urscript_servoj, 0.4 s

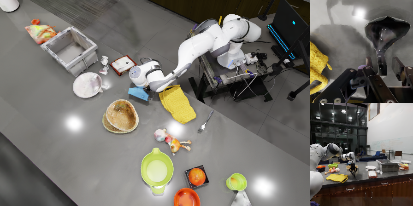R joints 34 57 -33 -64 18 101 136, 685 134 29, -21 -21 -95, 75 -66 -2, 38. Camera 809 853 1235, -11 -44 -89, -96 26 -2
servoj([0.5912, 1.0027, -0.5709, -1.1190, 0.3142, 1.7612, 2.3799])
rq_move(145)

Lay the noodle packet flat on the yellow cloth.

servoj([0.5888, 1.0086, -0.5722, -1.1095, 0.3135, 1.7705, 2.4037])
rq_move(147)
